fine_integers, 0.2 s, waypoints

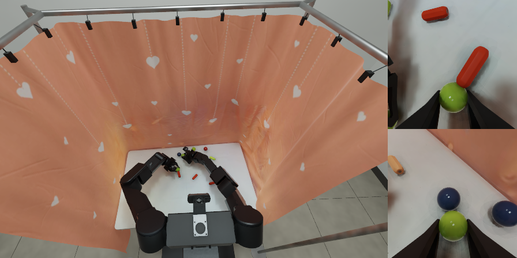R 590 93 25, 44 68 -58, 84 -55 0, 33. L 471 144 28, -15 -62 -77, -72 61 -34, 33. Camera -117 26 1252, 63 -2 -78, -3 -100 -1
58960,9275,2511,-21670,-11774,-11139,3324,47145,14427,2811,9759,-24495,7701,3314

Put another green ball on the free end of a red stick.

57070,7981,6126,-21477,-11460,-11358,2366,47153,14475,2826,9891,-24424,7841,2585
